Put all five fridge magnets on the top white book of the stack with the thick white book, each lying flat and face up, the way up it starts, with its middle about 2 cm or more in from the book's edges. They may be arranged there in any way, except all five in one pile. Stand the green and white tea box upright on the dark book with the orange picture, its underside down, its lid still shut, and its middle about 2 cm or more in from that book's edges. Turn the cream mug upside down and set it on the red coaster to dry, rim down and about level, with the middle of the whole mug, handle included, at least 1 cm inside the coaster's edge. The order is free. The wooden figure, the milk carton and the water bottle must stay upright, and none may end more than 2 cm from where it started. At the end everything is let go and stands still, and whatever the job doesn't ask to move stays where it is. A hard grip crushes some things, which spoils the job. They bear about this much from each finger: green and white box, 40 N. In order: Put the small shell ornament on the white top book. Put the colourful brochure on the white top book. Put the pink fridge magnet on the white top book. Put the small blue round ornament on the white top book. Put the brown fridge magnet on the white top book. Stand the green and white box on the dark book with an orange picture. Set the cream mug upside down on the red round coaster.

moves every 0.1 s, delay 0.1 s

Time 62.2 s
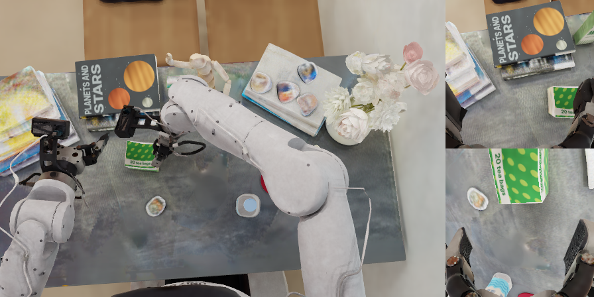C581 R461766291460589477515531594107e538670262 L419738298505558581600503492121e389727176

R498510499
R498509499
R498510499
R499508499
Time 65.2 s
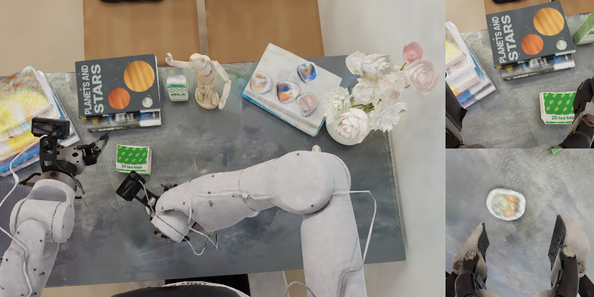C581 R460783257468593516556506582070e540674263 L419738298505558581600503492121e389727176

R496505491501503499500
R496505493502503499500
R496505493502503499500
R495505494501503500500
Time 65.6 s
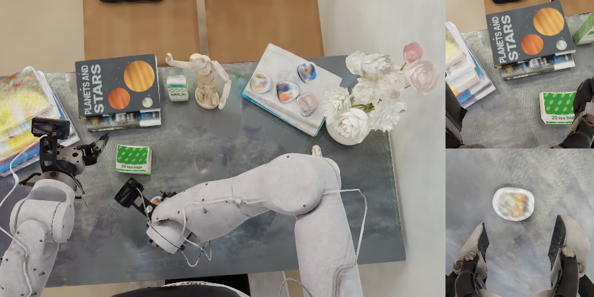C581 R459785254470593520560502580070e537678262 L419738298505558581600503492121e389727176

R495505495501503500500
R496505496501504499500e488501497
R497503496e488496498
hold
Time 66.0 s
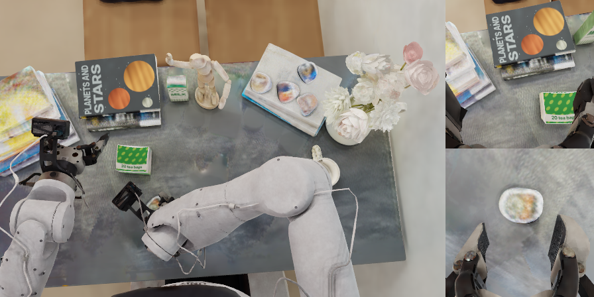C581 R457787251471593521563502578070e534680261 L419738298505558581600503492121e389727176

R501499503
R500499503
R500499502
hold
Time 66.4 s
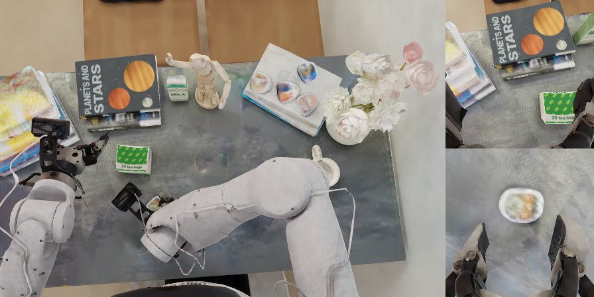C581 R458787252471593522563501578070e533680261 L419738298505558581600503492121e389727176

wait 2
R499503501
R498506501501501500500
R499507501
R499507499500502500500
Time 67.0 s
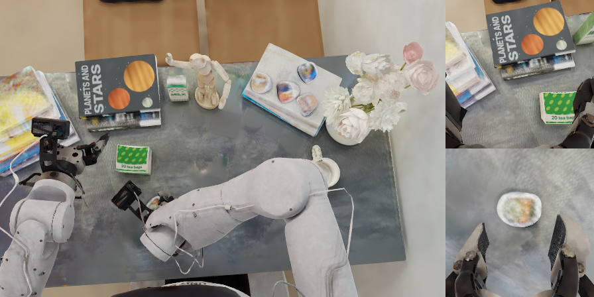C581 R457788253472593523564500577070e532680261 L419738298505558581600503492121e389727176

R498507501
R498507500499502500500e492499498
R499507500e492498498
R499507502501501500500
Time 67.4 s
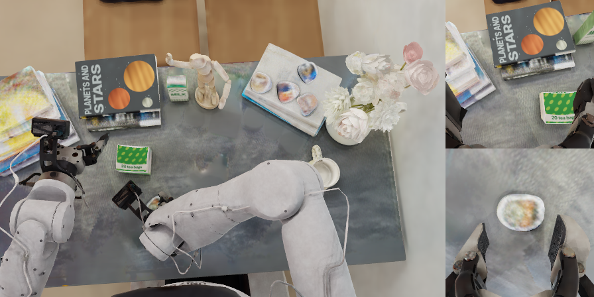C581 R457791253472593523566501575070e530682260 L419738298505558581600503492121e389727176

R498506503
R499507500
R499508500499501500500
R499507499
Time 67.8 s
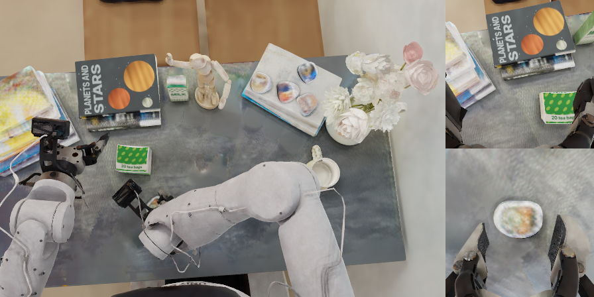C581 R456793254472593524567500574070e529682259 L419738298505558581600503492121e389727176

R498506499e494500498
R498505499e493499498
R499504501
R499503502
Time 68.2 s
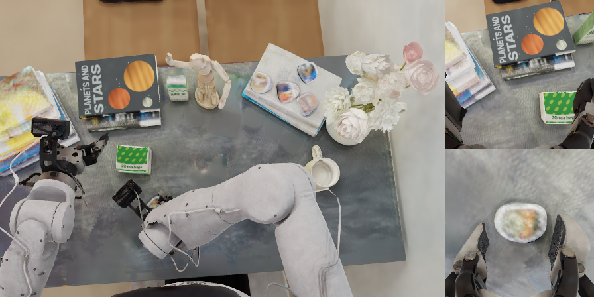C581 R455795254472593524567501574070e527683259 L419738298505558581600503492121e389727176

R499502501
R499502499
R500502498
R500503498
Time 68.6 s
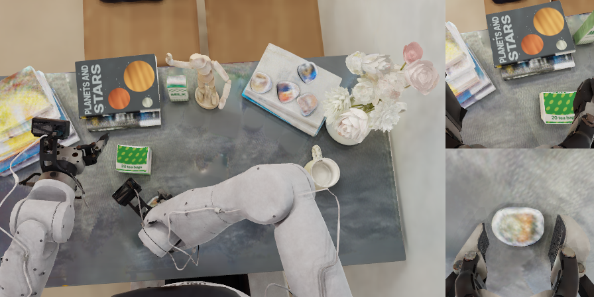C581 R455796255472593524567500574070e527683259 L419738298505558581600503492121e389727176

R500503498
R500503498
R500500500
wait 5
R500500500500500500495
R500500500500500500495
R500500500500500500490
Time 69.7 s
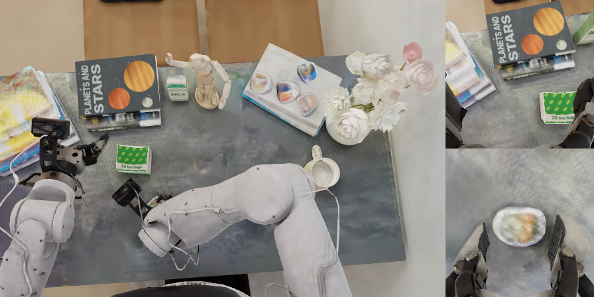C581 R455796255472593524567501574068e527683259 L419738298505558581600503492121e389727176

R500500500500500500490
R501500500500500500490
R501500500500500500490
R501500500500500500490
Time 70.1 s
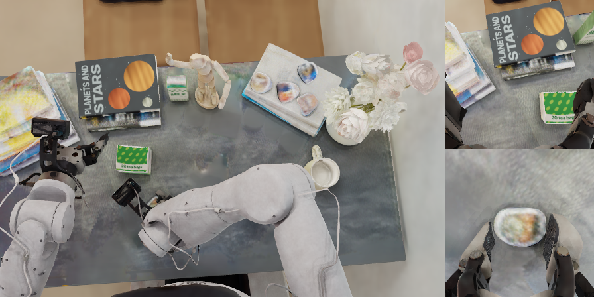C581 R455796255472593524567501574056e527683259 L419738298505558581600503492121e389727176

R501500500500500500490
R500500500500500500495
R500500500500500500495
R500500500500500500495
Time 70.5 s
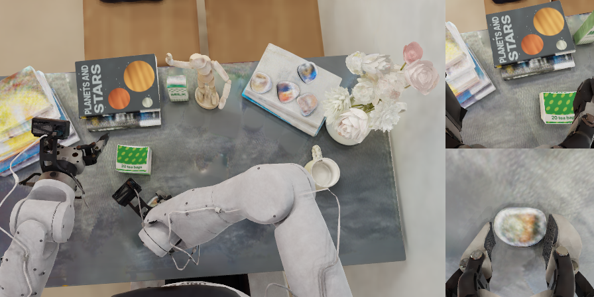C581 R455796255472593524567501574055e528683259 L419738298505558581600503492121e389727176

R500500500500500500505
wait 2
R506493503 L503500509502503499492
R513487507 L506499518503506499492
R520481513501502500500 L508500525504508499495
R523478515502503501500 L510501528506510498500
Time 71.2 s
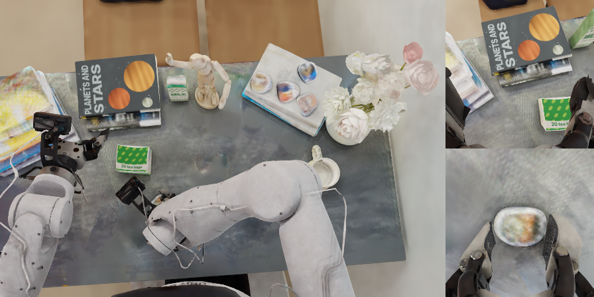C581 R460792257473593524567501574056e532679261 L422738304512555583599502485113e389727179

R518482513502502501500 L507502520504508499500
R518483513502502502500 L505503517504508500500
R522481515502503502500 L508502518506510500500
R526479518503504502500e524474503 L507505519505511500500
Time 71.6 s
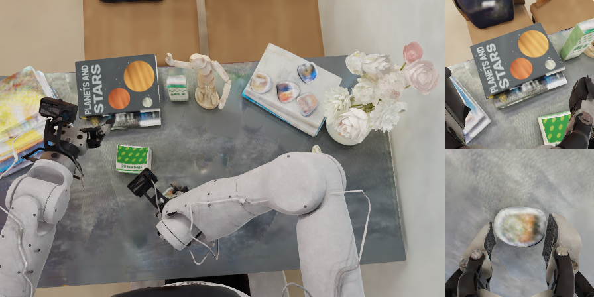C581 R469785262472592527570500572056e540673263 L425738312524548585596503471113e389727184

R516485512502502501500e511479500 L504504512503507500500
R517486512502502501500 L502503510503506500500
R522483515502503502500 L506503510504509501500
R528480519503504502500 L506504512505511502500
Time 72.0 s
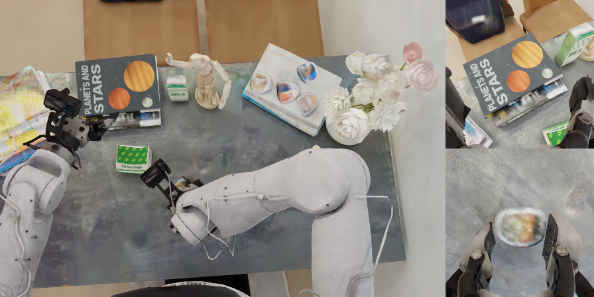C581 R477779268471591531573500569056e548666263 L428739317535543583591505460113e388726187

R517486513502502501500 L503503509503507501500
R517487512502503502500 L502505506503507502500
R521484515503504502500 L506504505504510503500
R528482520503505502500e523477493 L505506506504511503500
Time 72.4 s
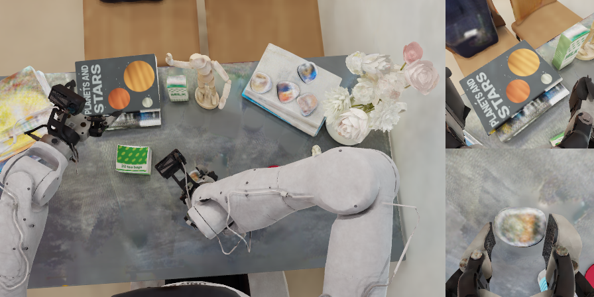C581 R486773273471589535576499565056e557660262 L431741319545539580585510448113e387725191

R517487514502502502500e512481494 L503504505502507502500
R518487515502503501500 L502505502501506503500
R521485518503504502500 L505505500502510504500
R527483523503505502500 L504506500502511505500
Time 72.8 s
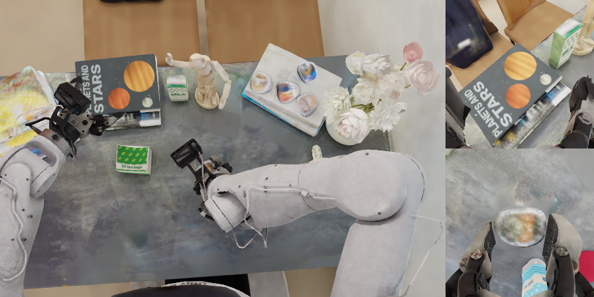C581 R494768280470587539579499562056e564653260 L433742320553538575577515438113e386723194

R518489515502503502500 L501504501501506504500
R517490516502503501500 L502504499500507504500
R521488519502504502500 L504506496500510506500
R526485525502506502500 L503507496500510507500
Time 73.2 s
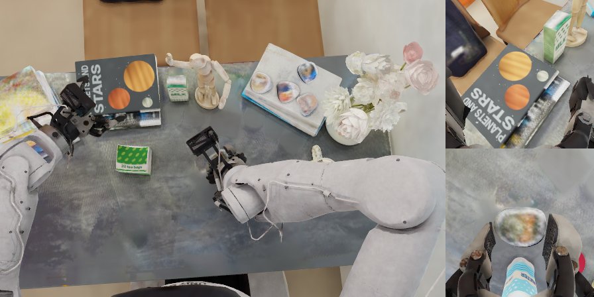C581 R502763287470585543582500557056e572650256 L435744319559542569568520429113e384721198

R517490517502504501500 L502504497500507504500
R516492518502504501500e517499493 L502505496498507504500
R520491523501504501500e520500491 L502507493497508506500
R525489529501506502500 L502507492497509508500e487483511
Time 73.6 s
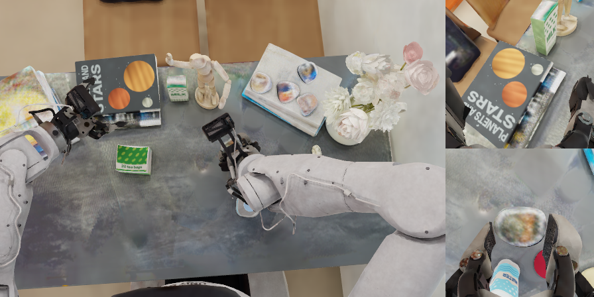C581 R510760294472584545585500553056e578648253 L436746317564547561557523421113e382718201

R516492520502504501500 L501504495498506505500e487483508
R516494520501504501500 L500504494497506506500
R518495525500505501500 L502507490495508507500
R524493534501506501500 L502507489495509507500
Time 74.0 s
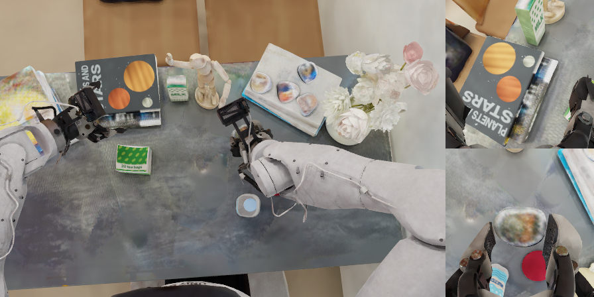C581 R517757303473584548588501547056e583647250 L438749313565556551546523415113e378713204

R515495522501504500500 L500504494497505504500e491484509
R514497523501504500500 L500504494496505505500e489481511
R515499527500505500500 L499507490494508507500
R520499534500506500500e504510502 L501507489493509507500
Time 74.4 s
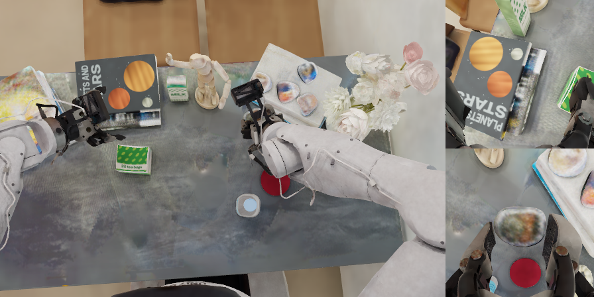C581 R524756314476583550591501541056e585647250 L438751310566564540536520409113e376708208

R513501520499504500500e504509501 L500504494496505505500
R510502522499504500500 L502503494495505504500e494483511
R511504527499504500500 L502506489493506505500e494479514
R515504535499505500500 L498508489493507508500
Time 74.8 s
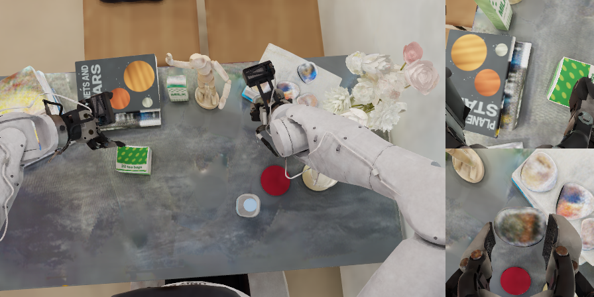C581 R530757324480584550593501536056e584650251 L439753306564571529527514405113e375704212

R510503522499503500500 L499505493495505505500
R508505523499503499500 L501504493495505504500
R508509527498504499500 L501506489493506505500e497473518
R511510534499505499500e490522511 L500508488491508506500e497462523
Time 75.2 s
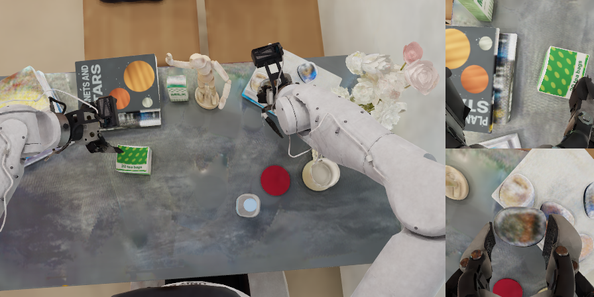C581 R535759334483585550595501531056e581654254 L441756301562577516518507402113e375697217

R507507522499503500500e496517507 L495505494495505506500
R505510521499503500500 L496506494495505506500
R506514527499504499500 L500508489492506505500
R507516531499505499500 L498509487490507507500
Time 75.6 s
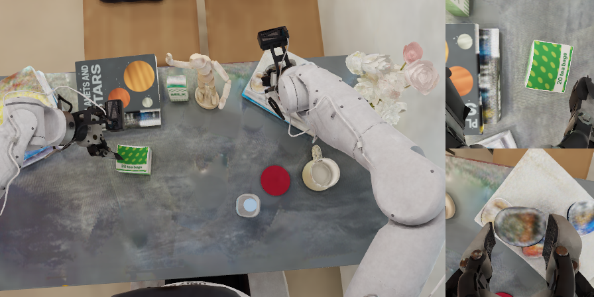C581 R538762345487586549597500526056e576661258 L441759297558582503509497400113e376684226

R505520526498504500500 L497510487490508507500
R503520520 L496512488491508507500
R502519515499502499500 L493512489492507508500
R500512509 L492507494495504506500
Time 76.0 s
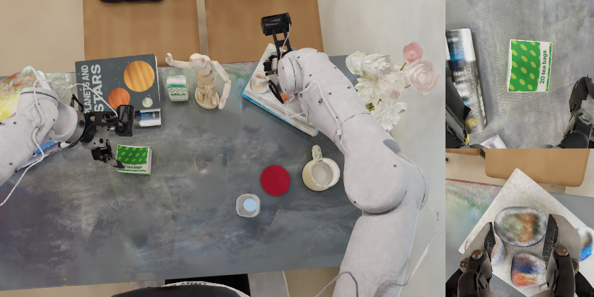C581 R540768353489587549598500522056e569669261 L443762292553584488501485401113e383670237

R497508504 L494508496497503504500
R498507502e500510500 L498509495498502502500
R498507501e500510500 L500509494498502502500
R499506501 L500507495
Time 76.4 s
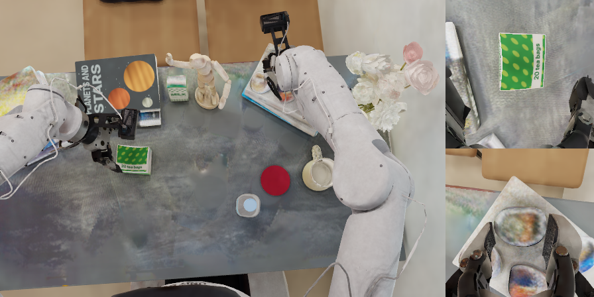C581 R540772355490587548598499522056e566674262 L442766290548585481497480402113e391664242

R500505501 L500507495499501501500
R498505501 L501507494498501501500e509498505
R498505501 L502508494e512497507
R498504501 L499506497499501501500
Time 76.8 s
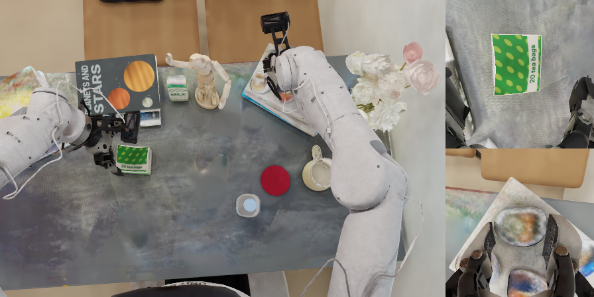C581 R540773356490587548598499521056e565676262 L442768288548585479496478402113e393664243

R498503500 L498503499
R498502499
R498501500
hold
